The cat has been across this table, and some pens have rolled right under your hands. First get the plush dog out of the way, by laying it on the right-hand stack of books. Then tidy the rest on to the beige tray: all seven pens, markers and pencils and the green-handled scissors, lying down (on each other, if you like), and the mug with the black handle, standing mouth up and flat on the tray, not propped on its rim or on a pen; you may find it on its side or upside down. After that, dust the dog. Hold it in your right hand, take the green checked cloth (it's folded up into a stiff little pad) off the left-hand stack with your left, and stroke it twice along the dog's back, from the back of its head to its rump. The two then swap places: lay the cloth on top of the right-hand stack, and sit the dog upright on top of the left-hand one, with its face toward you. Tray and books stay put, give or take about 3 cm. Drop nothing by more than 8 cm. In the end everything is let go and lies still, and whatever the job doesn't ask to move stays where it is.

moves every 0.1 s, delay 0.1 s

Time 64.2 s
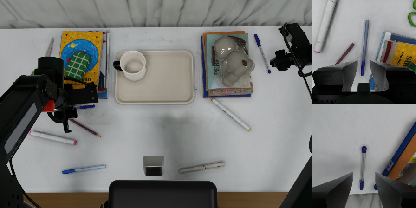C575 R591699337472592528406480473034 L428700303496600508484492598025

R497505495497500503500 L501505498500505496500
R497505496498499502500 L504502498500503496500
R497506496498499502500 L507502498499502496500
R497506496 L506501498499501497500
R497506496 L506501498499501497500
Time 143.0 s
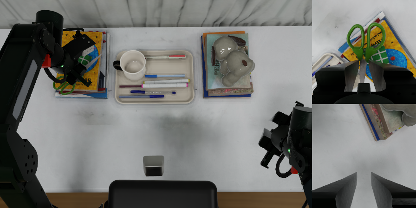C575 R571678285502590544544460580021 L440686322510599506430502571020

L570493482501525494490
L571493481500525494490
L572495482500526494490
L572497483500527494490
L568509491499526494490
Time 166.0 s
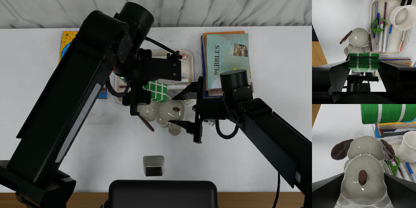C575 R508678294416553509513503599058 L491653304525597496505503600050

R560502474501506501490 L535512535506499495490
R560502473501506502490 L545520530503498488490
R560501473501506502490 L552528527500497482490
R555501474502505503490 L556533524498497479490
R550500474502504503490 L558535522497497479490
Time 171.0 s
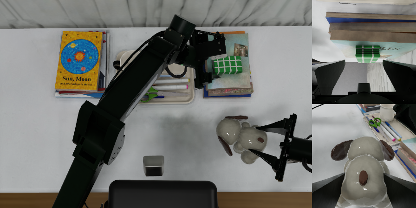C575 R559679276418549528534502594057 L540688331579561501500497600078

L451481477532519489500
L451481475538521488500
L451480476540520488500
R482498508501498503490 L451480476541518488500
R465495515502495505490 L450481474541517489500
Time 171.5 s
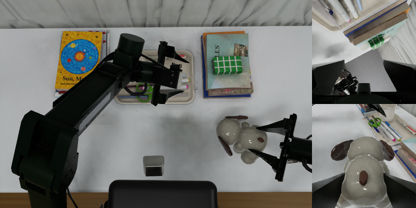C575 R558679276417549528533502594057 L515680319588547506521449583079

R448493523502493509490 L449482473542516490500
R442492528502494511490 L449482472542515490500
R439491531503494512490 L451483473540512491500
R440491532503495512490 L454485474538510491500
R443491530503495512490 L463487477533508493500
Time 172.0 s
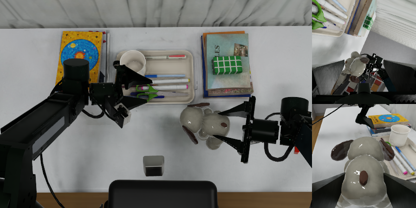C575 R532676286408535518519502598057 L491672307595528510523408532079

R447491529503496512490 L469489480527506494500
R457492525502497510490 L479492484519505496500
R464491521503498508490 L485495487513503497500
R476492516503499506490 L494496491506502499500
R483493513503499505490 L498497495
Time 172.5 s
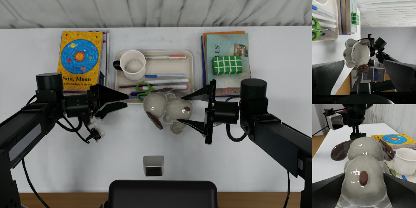C575 R510674296403521511512503599056 L479668300598517512518402497079

R492495508502500503490 L500498497
R497496504 L500497498
R499497502 L500497498
R500497502 L500498498
R500498502 L500498498
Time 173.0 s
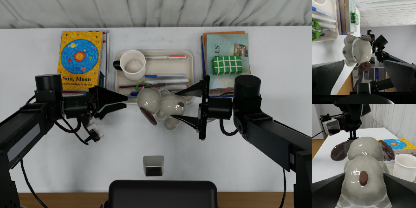C575 R507673298402518511511502599056 L478668299598517511518402495079

R500498502 L500497499
R500498502 L500497498
R500498502 L500498498
R499498502 L500498498
R500498501 L500498498
L500498498
L500498498
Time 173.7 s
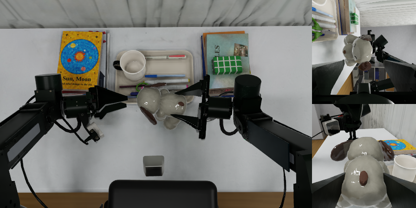C575 R507673298402518511511501599056 L478668300598517511518402495079

L500498498
L500498498
L500498498
L500498498
L500498498
L500498499
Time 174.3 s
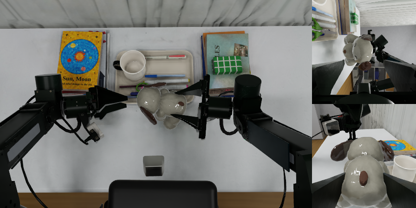C575 R507673298402517511511501599056 L478668299598517511518402495079

hold
hold
hold
L508500501
L516502502
L521503504499500500500
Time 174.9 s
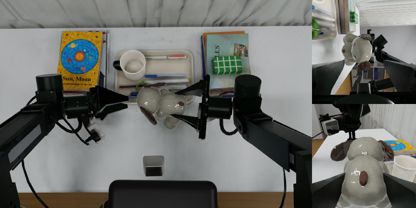C575 R507673298402517511511501599056 L480668299598517510517402496079

L520504506
L520506506
L520506506
L516505505
L512504505498498500500
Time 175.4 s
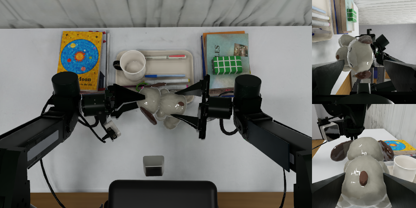C575 R507673298402517511511501599056 L490669300598516509517401496079

L506504504
L503503502
R498500499 L502503501500499501460
L501503500500499501460
R498502499 L502500499501501500460
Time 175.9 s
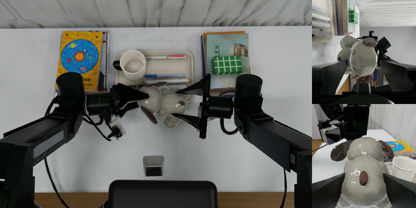C575 R507672299402517512512500599056 L492670302598517511517402499058

R498503499 L502497498501502499460
R498502498 L503497497501502499460
R498502498 L503497497501502499460
R498502498 L503497498501502499460
R498502498 L503497498
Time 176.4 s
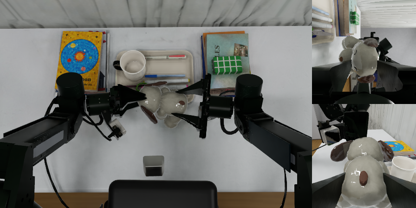C575 R507672299402517512512500599056 L491671302598518512518402499048

R498502498 L503497497
R498502498 L503496498
R498502498 L503496498
R498502499 L503496498
R498501499499499500529 L503496498
R498501498500499500529 L503496498
R499502499500499500522 L503496497
R502502501500501499505 L500498499501501499460
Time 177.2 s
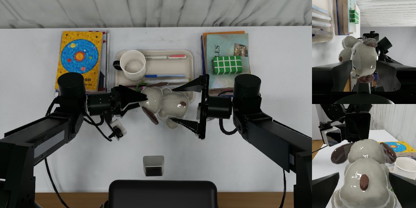C575 R506672298402517510510501599080 L493670301598517510517402498044

R519500501 L498500501500499500460
R534497499 L498500502500499500460
R544495497 L498501502500499501460
R545494495 L498502502
R544498491498506490500 L487497509490496510490
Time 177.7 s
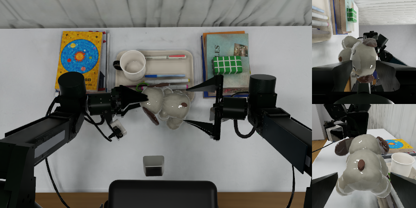C575 R517670297402517511511502599083 L493670301598516509516401497043

R543503489495511480500 L477492516480492518490
R544508490494518471500 L468493518472487526490
R546513489493523468500 L464499515468485530490
R547515490494528468500 L462499514468482530490
R549515492495531469500 L460498514469479530490
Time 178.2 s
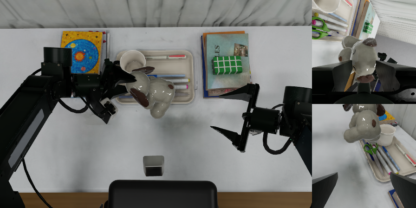C575 R536671292418549530534499594083 L482663311587548514542415531043

R551513494499534471500 L459501515470475530490
R553511494502535473500 L458502515472472529490
R552509494506535476500 L456504516476469529490
R552507495510535477500 L456505516479468529490
R545504497511531481500 L456506516482466528490
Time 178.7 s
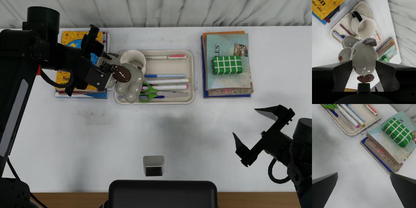C575 R557677287468572561570475567083 L464660322550585517548456576043

R541501498512527484500 L455507515485465528490
R532498500510520489500 L456507514490464528490
R525497500508515492500 L457506514493463528490
R516496501505509495500 L457505515497465526490
R511496502503505496500 L455504515500468525490
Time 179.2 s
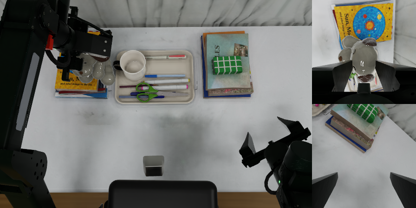C575 R569678285500566575579455540083 L446661331502599517511483598043

R508496502502503497500 L459507510501474521490
R508497501502503497500 L466510506502478518490
R508498501501503498500 L478513502501487511490
R508497501501503498500 L487515501500495506490
R507496501501503498500 L493510500500499503490
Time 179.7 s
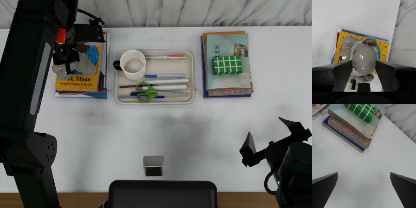C575 R570678285501565576580454539083 L433665334473595515483481597043

R507496501501503498500 L493502500500499503490
R507497501501503498500 L493498500500499503490
R508496502502503498500 L493498499500499503490
R508496502502503497500 L493500498500499503490
R507496502501503498500 L493500498499500503490
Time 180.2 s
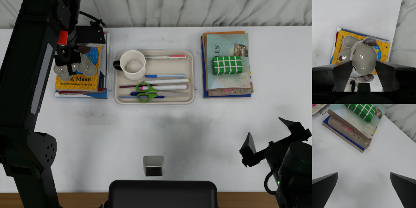C575 R570678285501565576580454539083 L433667335473595515483480596043

R507497501501503498500 L493499499499500503490
R508497501501503498500 L493499499499500503490
R508497501501503497500 L493500499499500503490
R507496501501503498500 L493500498499500503490
R508496501501503498500 L493500498499500503490
R507497501501503498500 L493500498499500503490
R507497501501503498500 L493500499499500503490
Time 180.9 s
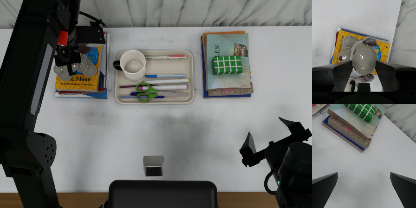C575 R570678285501566576580454539083 L433667335473595515482480596043

R507496501501503498500 L493500499499500503490
R508496501501503497500 L493500499499500503490
R508497501501503497500 L493499499499500503490
R508496502502503498500 L493499499499500503490
R508496502502503498500 L493500498499500503490
R507496502501503498500 L493501498499500503490
R507497501501503498500 L493501498499500503490
R507496501501503498500 L493499499499500503490
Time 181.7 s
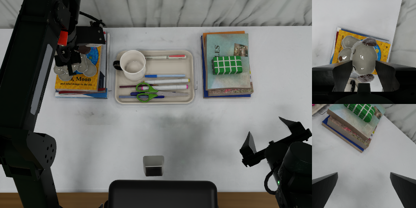C575 R570678285501565576580453539083 L433667335473595515482480596043

R507496501501503498500 L493499499499500503490
R507497501501503498500 L493499498499500503490
R507496501501503498500 L493500498499500503490
R508496501501503498500 L493500498499500503490
R508496501501503498500 L493500498499500503490
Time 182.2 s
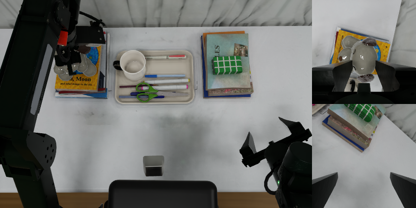C575 R570679285501566575580454539083 L433667335473595515482480596043

R507496502502503498500 L493499499499500503490
R507496502502503498500 L493499499499500503490
R507496502502503498500 L492502499500500504490
R507497501501503498500 L491506499501500505490
R507497501501503498500 L491505500502500505490
R507497501501503497500 L492503501501500504490
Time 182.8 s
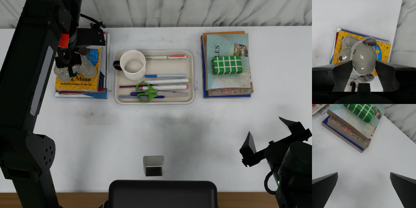C575 R570678285501565576580454539083 L433669334472595516483479596043

R508497501501503497500 L493505501500500503490
R508497501501503498500 L493506500
R508497501501503498500 L493508499
R507497501501503498500 L500500500500500500490
R507497501501503498500 L500500500
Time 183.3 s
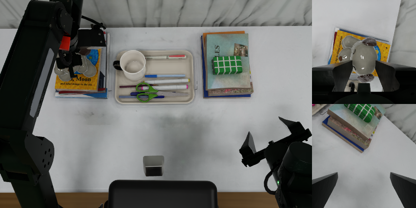C575 R570678285501565576580453539083 L433669335472594518483477596043

R507497501501503498500
R508497501501503498500 L498503499
R508496501501503498500 L497503499
R506497501501502498500 L497503499
R505497501 L497502499
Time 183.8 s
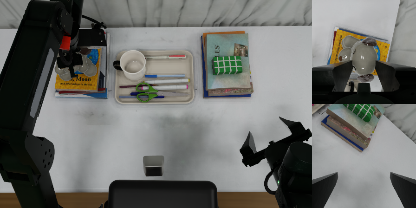C575 R570678285502565576580453538083 L433669335472594518483476596043

R506497501 L497502499
R506497501 L497501499499500501528
R505497501 L497499499499500501528
R505497501 L497497499499500501523
R505497501 L497497498498500501505
R505497501 L502485494
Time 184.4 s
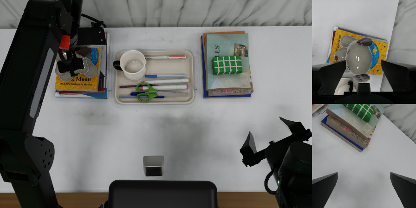C575 R570678285502565576580453538083 L433668336473594519483475595069

R505497501 L507473490
R505497501 L508467481499499501500
R505497501 L504469474498498500500
R504498501 L491479457499496497500
R503498501 L481490443500495494500
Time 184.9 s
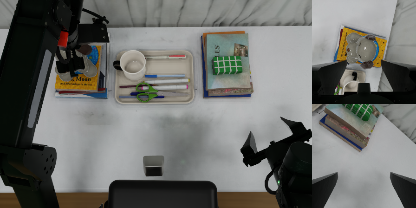C575 R571678285503565576580453537083 L438655328475595519482476595069

R502498501 L476498439501494492500
R501498501 L476502442502493491500
L480519448502493491500
L482533453502493490500
L486543467502494491500
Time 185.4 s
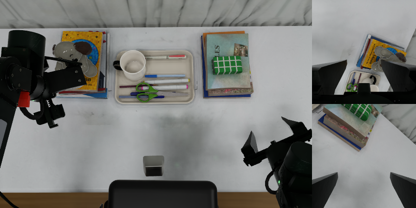C575 R571678285504565576580452537083 L429659298487598517468479593069

L490544477502495492500
L493538486502497494500
L493531489502497496500
L495521493502498497500
L496514495
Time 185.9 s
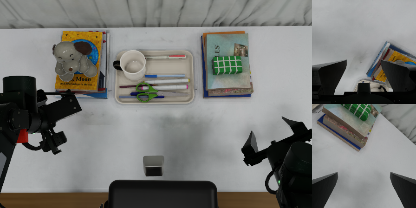C575 R571678285504565576580452537083 L426678287498598518458483589069

L497506498
L497502499
L497500499
L497500498
L497500498
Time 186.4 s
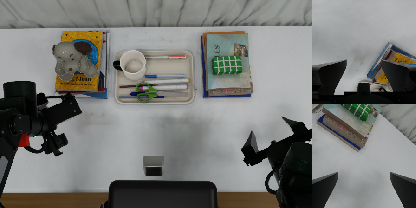C575 R571678285504565576580452536083 L425680286499598519457482589069

L497500498
L497500498
L497501498
L498501498
L498500499
L498500499
L498500499
L498500499
L498500499
L498500499
hold
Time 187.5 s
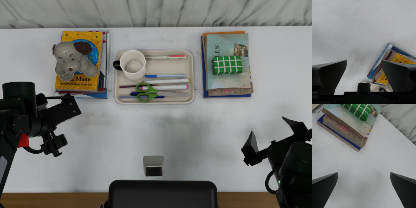C575 R571678285504565576580452536083 L425680286499598519457482589069

hold
hold
hold
hold
hold
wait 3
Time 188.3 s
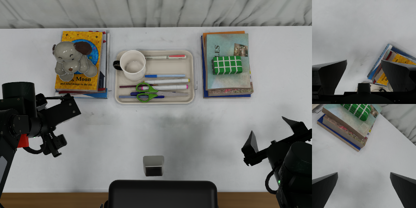C575 R571678285504565576580452536083 L425680286498598519458482589069

hold
hold
hold
hold
hold
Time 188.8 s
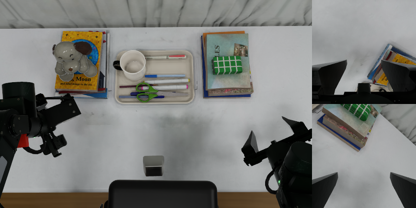C575 R571678285504565576580452536083 L425680286498598519458482589069

done
